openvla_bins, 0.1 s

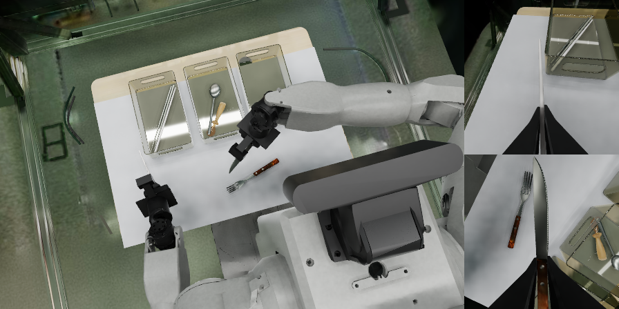R 60 -38 996, -13 35 93, -76 -63 13, 14. L -241 90 1034, -31 -56 77, 92 -37 10, 5. Camera 1124, 0 -19 -98

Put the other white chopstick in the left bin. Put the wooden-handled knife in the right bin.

129 121 126 129 128 128 0 127 121 125 130 127 132 0
